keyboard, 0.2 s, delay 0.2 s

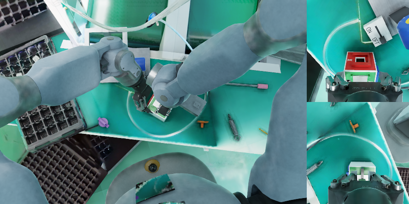R 48 1028 174, 0 100 -1, -52 -1 -85, 25. L 14 1070 198, 42 87 -26, 51 1 86, 80. Camera 1129, 0 98 18, 100 0 0

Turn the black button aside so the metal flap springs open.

R> a1 f4 x4 L> x12
